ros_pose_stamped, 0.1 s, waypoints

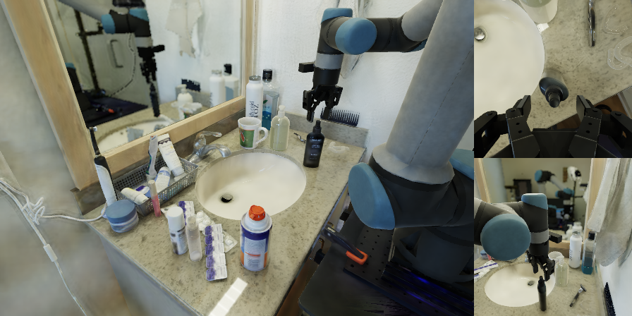R 362 -249 191, 1 -1 -100, -51 -86 1, 58. Camera 142 537 490, 49 -71 -51, -82 -57 0
pose: {position: {x: 0.3616, y: -0.2485, z: 0.1909}, orientation: {x: 0.965, y: -0.262, z: 0.004, w: 0.004}}
gripper: {position: 0.0580}

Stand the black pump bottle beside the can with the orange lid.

pose: {position: {x: 0.3588, y: -0.2483, z: 0.1631}, orientation: {x: 0.965, y: -0.262, z: 0.003, w: 0.003}}
